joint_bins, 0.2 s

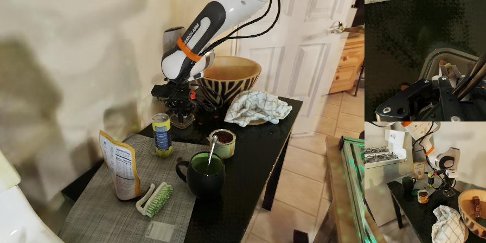R joints -1 43 -12 -98 10 139 71, 651 -132 34, -2 -1 -100, 100 2 -2, 10. Camera 302 575 540, 37 -75 -55, -91 -41 -5

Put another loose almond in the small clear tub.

128 128 128 128 128 128 128 0
